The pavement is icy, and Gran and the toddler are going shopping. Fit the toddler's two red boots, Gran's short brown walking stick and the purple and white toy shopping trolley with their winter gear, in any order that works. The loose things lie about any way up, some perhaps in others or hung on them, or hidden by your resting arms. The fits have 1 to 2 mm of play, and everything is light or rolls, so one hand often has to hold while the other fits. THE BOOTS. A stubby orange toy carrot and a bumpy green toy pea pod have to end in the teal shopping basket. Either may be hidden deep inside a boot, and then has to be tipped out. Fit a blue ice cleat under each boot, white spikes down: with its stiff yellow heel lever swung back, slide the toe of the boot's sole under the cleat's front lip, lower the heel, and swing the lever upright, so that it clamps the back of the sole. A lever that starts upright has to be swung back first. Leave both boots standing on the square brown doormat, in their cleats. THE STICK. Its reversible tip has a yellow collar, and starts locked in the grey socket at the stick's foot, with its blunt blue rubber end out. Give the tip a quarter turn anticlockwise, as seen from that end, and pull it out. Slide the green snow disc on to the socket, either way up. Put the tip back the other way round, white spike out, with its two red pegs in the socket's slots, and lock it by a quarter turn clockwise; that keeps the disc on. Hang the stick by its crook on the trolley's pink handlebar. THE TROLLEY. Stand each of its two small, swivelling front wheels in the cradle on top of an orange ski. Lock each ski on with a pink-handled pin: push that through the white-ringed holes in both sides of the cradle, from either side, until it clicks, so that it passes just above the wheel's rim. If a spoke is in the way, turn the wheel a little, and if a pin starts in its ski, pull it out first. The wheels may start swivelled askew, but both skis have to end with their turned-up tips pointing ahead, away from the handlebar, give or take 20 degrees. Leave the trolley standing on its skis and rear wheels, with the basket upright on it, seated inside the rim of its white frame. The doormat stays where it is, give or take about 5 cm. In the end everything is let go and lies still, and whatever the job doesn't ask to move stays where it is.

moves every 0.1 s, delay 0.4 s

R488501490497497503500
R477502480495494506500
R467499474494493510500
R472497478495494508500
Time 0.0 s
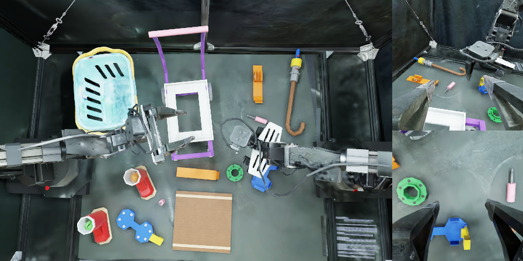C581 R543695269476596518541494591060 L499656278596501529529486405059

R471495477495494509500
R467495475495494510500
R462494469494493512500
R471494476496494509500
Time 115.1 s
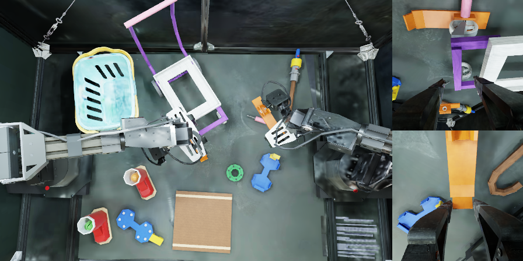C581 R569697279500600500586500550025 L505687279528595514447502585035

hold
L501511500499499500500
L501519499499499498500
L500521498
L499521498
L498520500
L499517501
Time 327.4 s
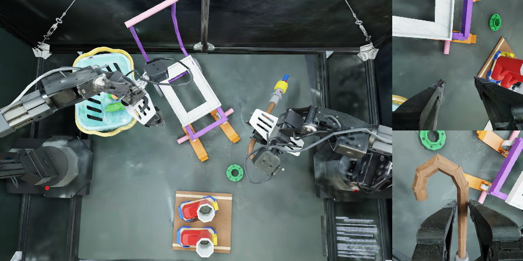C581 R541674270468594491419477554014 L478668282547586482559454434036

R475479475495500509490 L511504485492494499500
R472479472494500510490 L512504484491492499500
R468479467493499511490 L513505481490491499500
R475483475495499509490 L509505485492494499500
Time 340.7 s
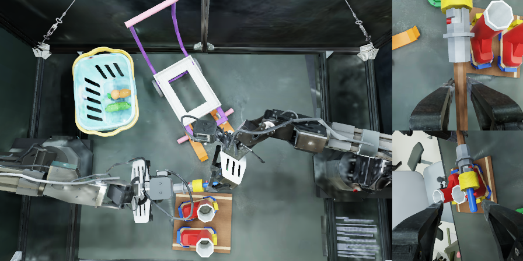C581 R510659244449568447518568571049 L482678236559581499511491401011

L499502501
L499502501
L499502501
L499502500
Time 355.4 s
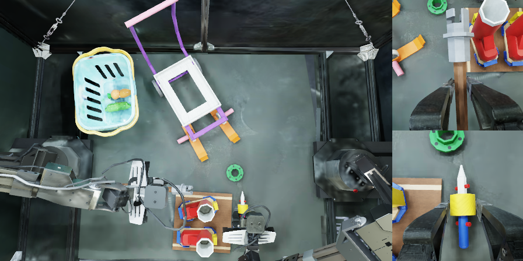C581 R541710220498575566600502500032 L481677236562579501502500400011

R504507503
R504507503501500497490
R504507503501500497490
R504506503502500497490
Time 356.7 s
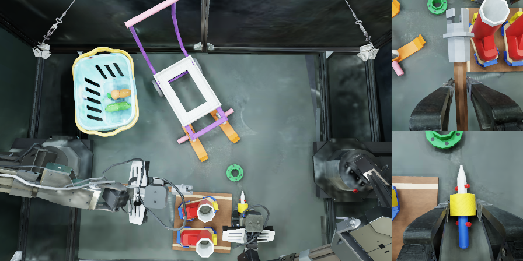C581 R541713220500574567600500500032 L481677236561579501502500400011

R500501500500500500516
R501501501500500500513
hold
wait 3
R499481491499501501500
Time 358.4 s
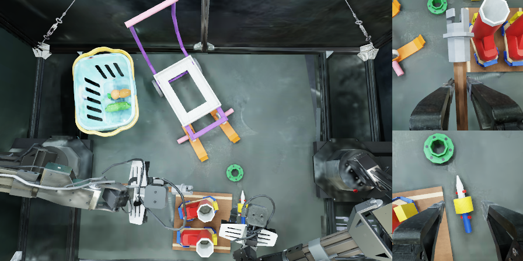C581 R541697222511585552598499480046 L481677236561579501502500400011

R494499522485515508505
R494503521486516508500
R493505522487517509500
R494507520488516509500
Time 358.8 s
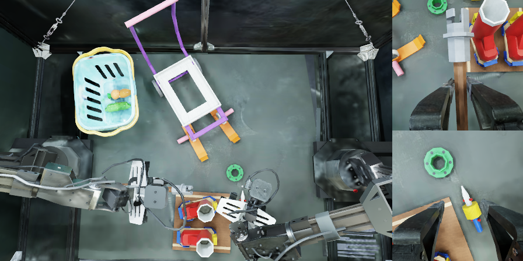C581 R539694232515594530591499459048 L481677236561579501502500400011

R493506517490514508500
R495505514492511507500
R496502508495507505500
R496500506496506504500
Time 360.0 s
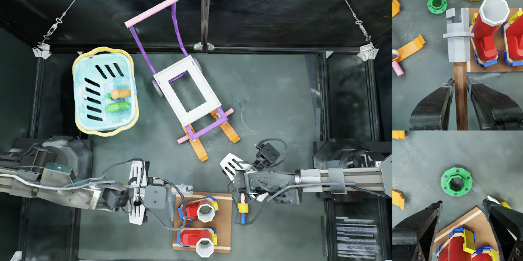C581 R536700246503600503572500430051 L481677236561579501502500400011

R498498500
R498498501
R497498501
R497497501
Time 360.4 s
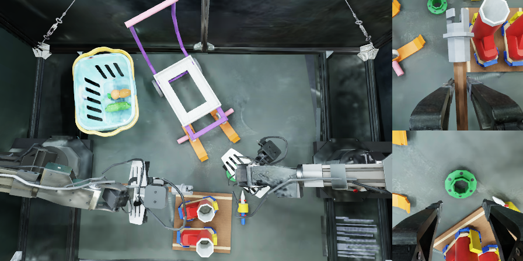C581 R536700247500600501569500427051 L481677236561579501502500400011

R497498500
R498498500
R498498500
hold
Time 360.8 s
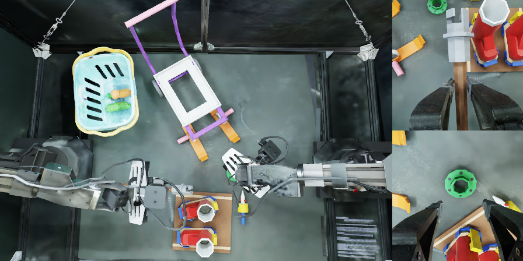C581 R536700247500600500568500427051 L481677236561579501502500400011

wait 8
R500504500500507500500
R500507500500515499500
R501511499500520499500
R502515499499521499500
R504518499499520498500
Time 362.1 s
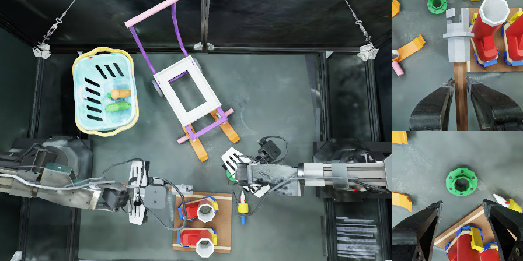C581 R535700247499600500565501424051 L481677236561579501502500400011

R506520499499520497500
R507521498499521497500
R507522498500520497500
R507518498500512496500
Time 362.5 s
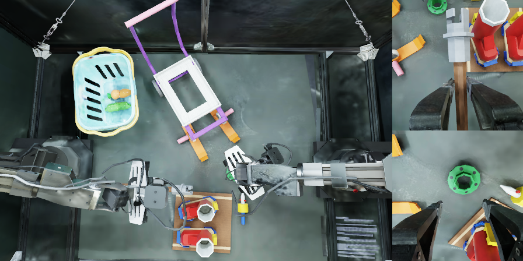C581 R534701247497600500543501410051 L481677236561579501502500400011

R507518498500504496500
R507518497500500497500
R506518497
R507517497
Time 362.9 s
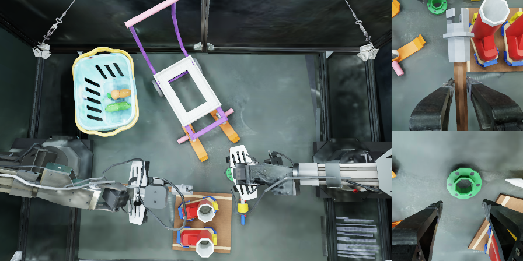C581 R534705247497600500521500402051 L481677236561579501502500400011

R507516497500500497500
R507517498500500497500
R508517497500500497500
R508514498500500497500
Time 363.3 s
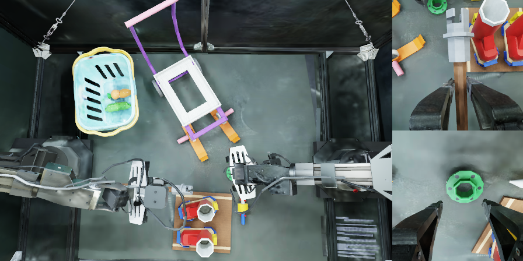C581 R533708247497600500519500402051 L481677236561579501502500400011

R508511497500500497500
R508510497500499496500
R508509498500499496500
R508509498500499496500
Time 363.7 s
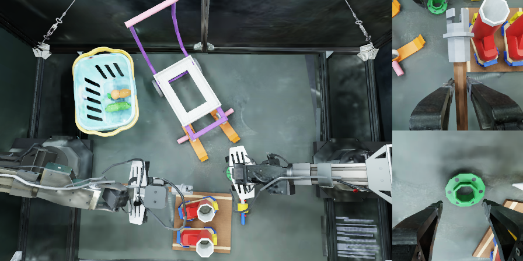C581 R533710247496600500518500402051 L481677236561579501502500400011

R506508497
R505507498
R504504498
R503502498
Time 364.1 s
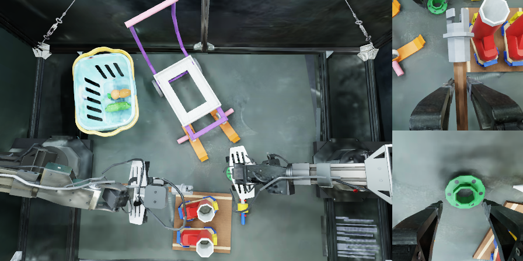C581 R534711247498600500518500402051 L481677236561579501502500400011

R502501499
hold
hold
hold
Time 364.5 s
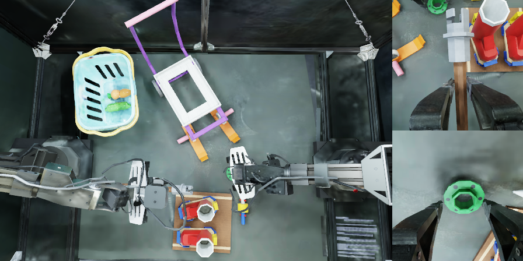C581 R535712247500600500518500402051 L481677236561579501502500400011

hold
R500500500500500500460
R500500500500500500460
R500500500500500500463
R500500500500500500468
R500500500500500500468
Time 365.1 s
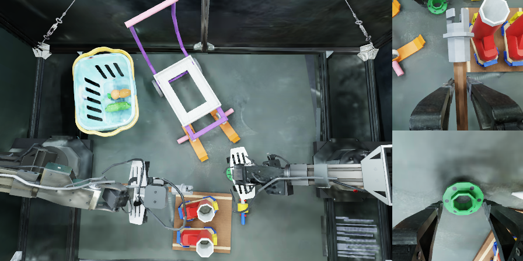C581 R535712247500600500519500402037 L481677236561579501502500400011

R500500500500500500468
hold
hold
hold
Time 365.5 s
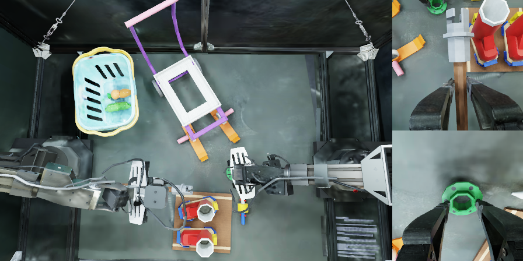C581 R535712247500600500519500402032 L481677236561579501502500400011

hold
R498480498500500501490
R496460497500499502490
R483444487497496509490
R472438478495493516490
R469437473494492519490
R470437470494491519490
R473436469493490519490
R475438467493490520490
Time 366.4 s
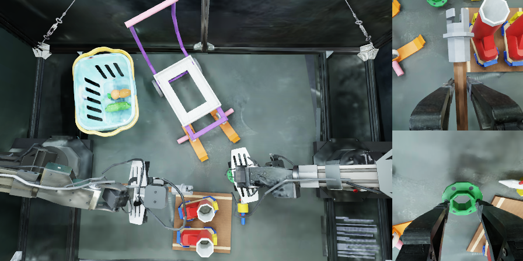C581 R533700243495600497523498403032 L481677236561579501502500400011

R477445466492489520490
R478451465492489521490
R479458465492489522490
R480461464492490522490
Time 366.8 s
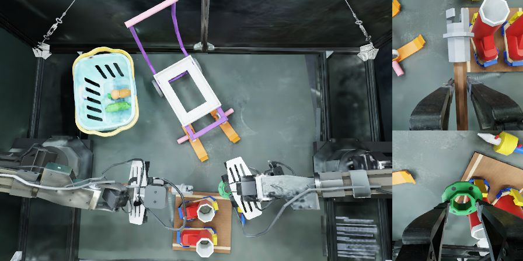C581 R525681233477596488535497407032 L481677236561579501502500400011

R481466465492491522490
R483471467492491522490
R483475470493493522490
R483476473494495523490
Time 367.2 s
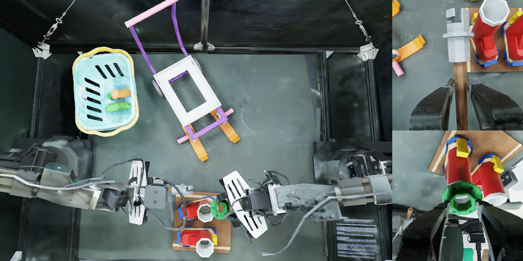C581 R519671222461589477548498412032 L481677236561579501502500400011

R484477478495498524490
R485478481496500525490
R486481490499503524490
R486483497501505524490
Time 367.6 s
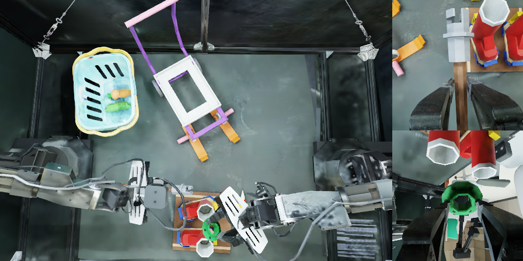C581 R513664210442573464558506419032 L481677236561579501502500400011

R489486506504508523490
R492487512506511522490
R496492519508513518490
R499493524509516516490
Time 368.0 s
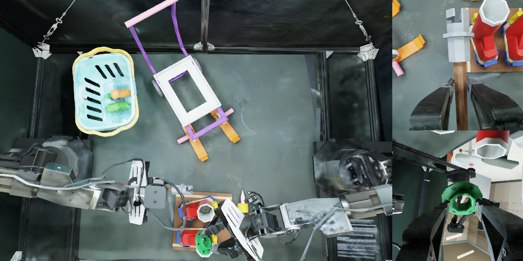C581 R508661205425555464554521419032 L481677236561579501502500400011

R502497531510517513490
R505497532512516512490
R508499534514516509490
R510499534515516508490
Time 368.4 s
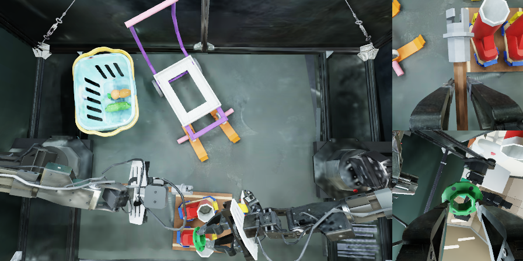C581 R506661209412541476541538417032 L481677236561579501502500400011

R513501534515516506490
R514501532515514504490
R511500523511510503490
R504501520509509502490
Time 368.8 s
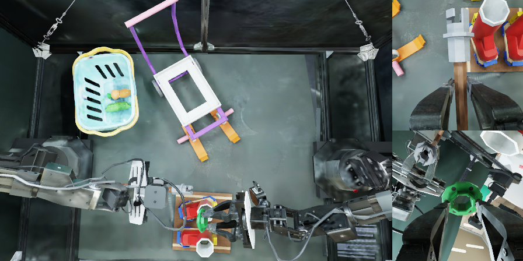C581 R509663221405532502518557420032 L481677236561579501502500400011

R499501519509508501490
R497503517510507501490
R497501512507505501490
R494499508504503501490
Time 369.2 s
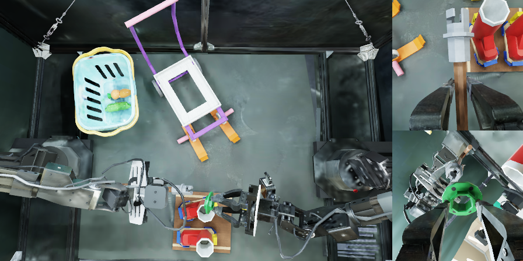C581 R513664230406528520505568427032 L481677236561579501502500400011

R491499504
R489498504
R488496504
R488495505
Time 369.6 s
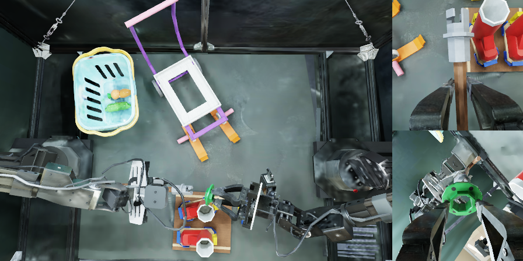C581 R513667234407527526502574432032 L481677236561579501502500400011

R488495504
R489495503500501503490
R491495503
R494493504
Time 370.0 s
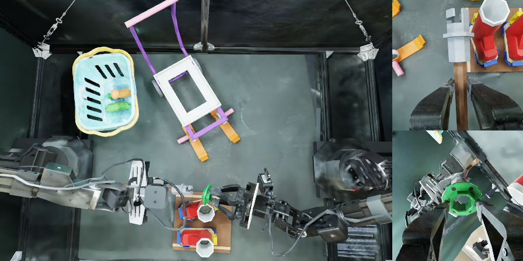C581 R511668234408528527503574433032 L481677236561579501502500400011

R495493504
R495493503
R495493504
R496494503
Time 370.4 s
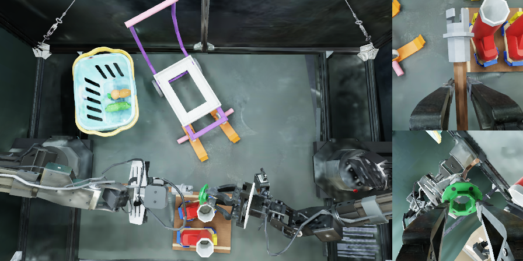C581 R509668233407527526503574433032 L481677236561579501502500400011

R498496503
hold
hold
hold
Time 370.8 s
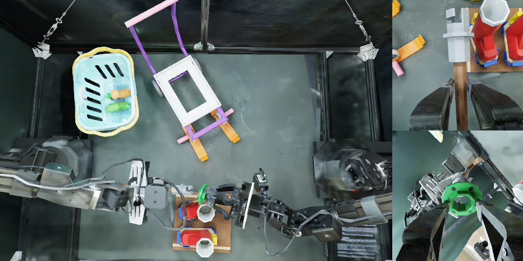C581 R508667234407526527501574433032 L481677236561579501502500400011

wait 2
R497501500
R495501499
R495502500500501500490
R495503500
R494504500500501501490
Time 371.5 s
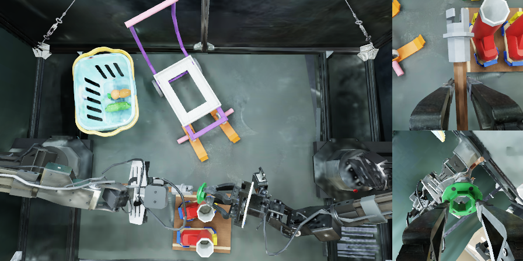C581 R508667234407525527500574433032 L481677236561579501502500400011

R494503500
R497503500
hold
hold
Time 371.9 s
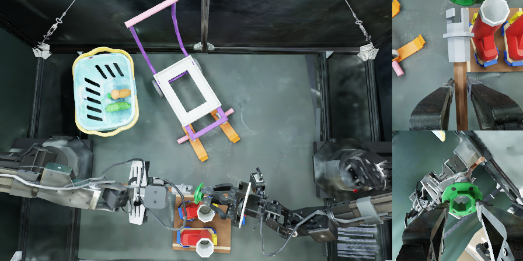C581 R506667234407525528499574433032 L481677236561579501502500400011

hold
hold
R498502500
R495502501500501499490
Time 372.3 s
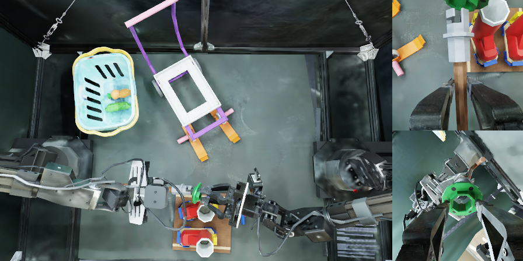C581 R505668234407524528499574433032 L481677236561579501502500400011

R495501501
R498501500
hold
R499501502
R499501505
R498501506
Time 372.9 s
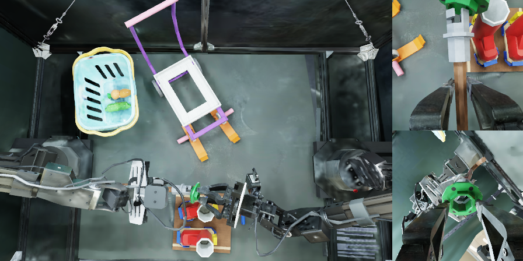C581 R503668234407524529498574433032 L481677236561579501502500400011

R499501503
R500501502
R499501503498493500490
R498501503496485500490
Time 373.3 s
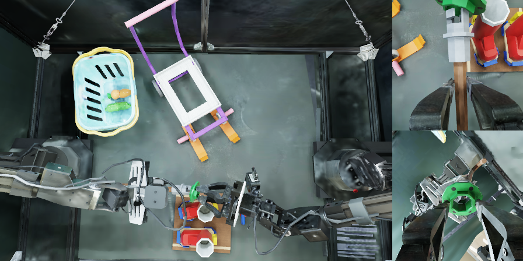C581 R503668235407524529499574433032 L481677236562579501502500400011

R499500504496480499490
R501499503496478499490
R500500501499485499490
R498501501502493499490
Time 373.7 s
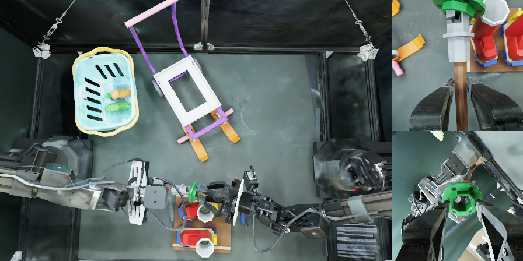C581 R502669236405525521504572431032 L481677236561579501502500400011

hold
R498500500
R495501500
R495500500
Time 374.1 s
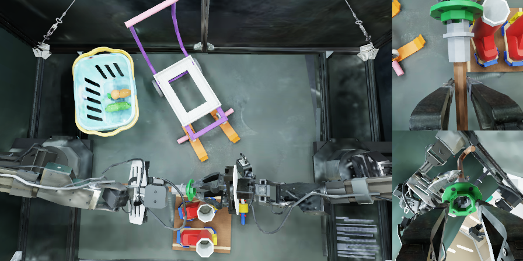C581 R500669237404526502517569430032 L481677236561579501502500400011

R495501500
R494501500
R495502501
R497501501
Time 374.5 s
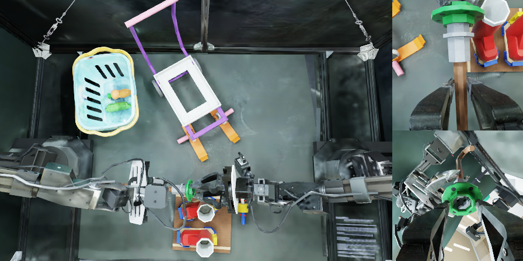C581 R499669236403526502518570431032 L481677236561579501502500400011

hold
hold
hold
hold
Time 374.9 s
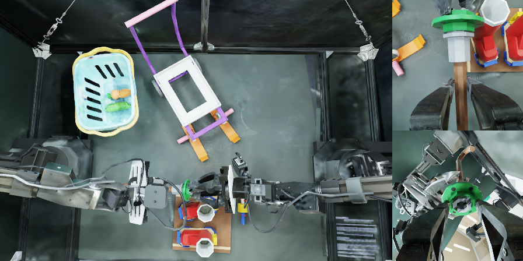C581 R498670236404526502518570431032 L481677236561579501502500400011

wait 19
R500500499500500500514
R500500499500500500514
R500500499500500500512
hold
hold
hold
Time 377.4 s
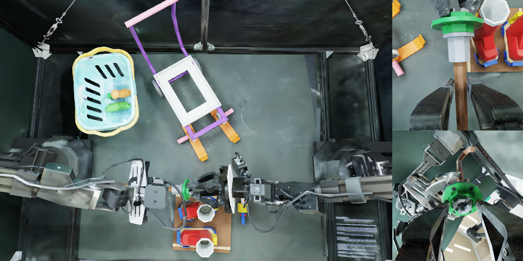C581 R498670237404526502517569430043 L481677236562579501502500400011

hold
R515496499
R529494500
R535491499
R537500501495500496500
R539510505491501492500
